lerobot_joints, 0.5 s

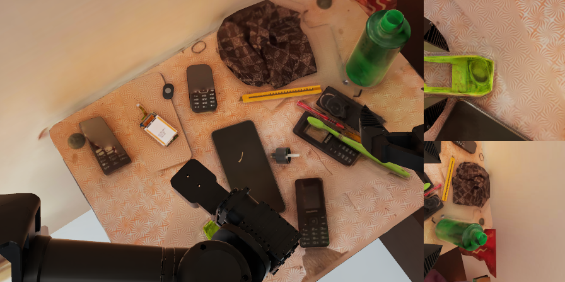R joints 23 -15 -14 -162 -39 79 -15, 369 -236 224, 82 9 -57, 13 -99 3, 94. L joints -57 20 -108 -116 144 -50 78, 238 -20 11, 0 -1 -100, 57 -82 0, 59. Camera 153 52 850, 31 -7 -95, -21 -98 0
{"right_j1.pos": 22.8, "right_j2.pos": -15.2, "right_j3.pos": -14.3, "right_j4.pos": -161.5, "right_j5.pos": -38.6, "right_j6.pos": 78.9, "right_j7.pos": -15.4, "right_grip.pos": 100, "left_j1.pos": -56.6, "left_j2.pos": 20.2, "left_j3.pos": -108.1, "left_j4.pos": -116.3, "left_j5.pos": 143.6, "left_j6.pos": -49.8, "left_j7.pos": 77.6, "left_grip.pos": 63}

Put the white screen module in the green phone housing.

{"right_j1.pos": 22.8, "right_j2.pos": -15.2, "right_j3.pos": -14.3, "right_j4.pos": -161.5, "right_j5.pos": -38.6, "right_j6.pos": 78.9, "right_j7.pos": -15.4, "right_grip.pos": 100, "left_j1.pos": -59.6, "left_j2.pos": 21.0, "left_j3.pos": -107.6, "left_j4.pos": -120.5, "left_j5.pos": 143.9, "left_j6.pos": -51.0, "left_j7.pos": 80.8, "left_grip.pos": 63}
